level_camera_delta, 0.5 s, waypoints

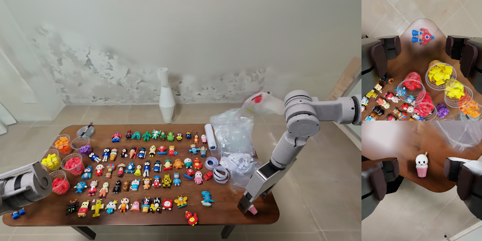R 295 742 297, 0 100 0, 88 0 48, 101. L -703 667 295, -7 99 -7, -70 0 72, 100. Base. Camera 801, 0 68 73, 100 1 0

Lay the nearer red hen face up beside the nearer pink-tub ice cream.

R334500488500486499499 L500500500500500500500 B500500500
